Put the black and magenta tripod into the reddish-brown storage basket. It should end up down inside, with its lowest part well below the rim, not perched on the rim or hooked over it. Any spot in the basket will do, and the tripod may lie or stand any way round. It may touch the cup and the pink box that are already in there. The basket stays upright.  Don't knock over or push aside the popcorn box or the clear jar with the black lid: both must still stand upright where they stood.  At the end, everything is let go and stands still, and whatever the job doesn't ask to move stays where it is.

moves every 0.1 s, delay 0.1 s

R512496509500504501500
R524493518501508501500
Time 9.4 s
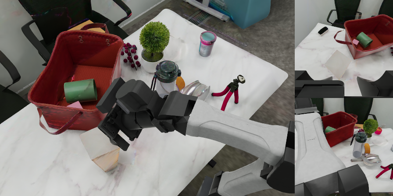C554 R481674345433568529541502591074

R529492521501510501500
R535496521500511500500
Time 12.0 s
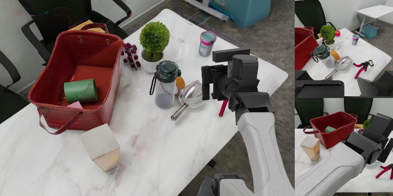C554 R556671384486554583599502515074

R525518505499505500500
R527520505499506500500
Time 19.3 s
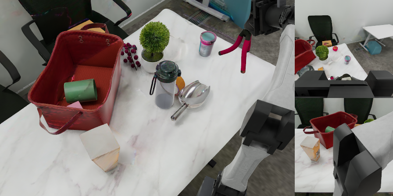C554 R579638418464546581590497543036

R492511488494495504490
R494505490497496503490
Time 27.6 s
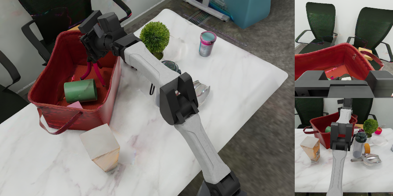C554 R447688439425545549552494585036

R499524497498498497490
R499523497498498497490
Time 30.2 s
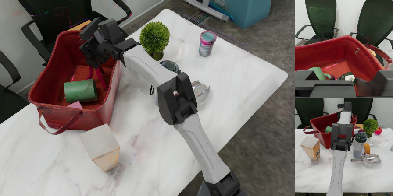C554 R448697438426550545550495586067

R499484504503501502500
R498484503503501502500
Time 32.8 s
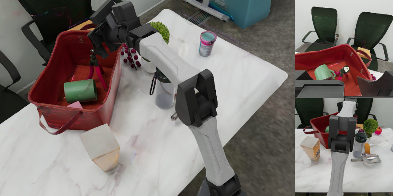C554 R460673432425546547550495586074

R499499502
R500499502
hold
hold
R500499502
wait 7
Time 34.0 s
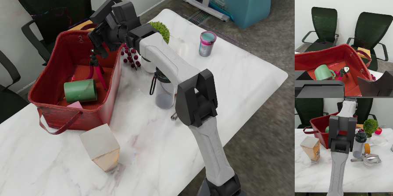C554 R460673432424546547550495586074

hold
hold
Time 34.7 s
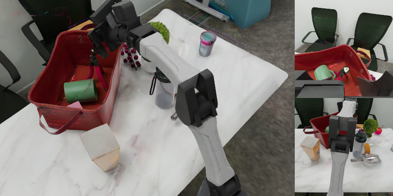C554 R460672432424546547550494586074

done
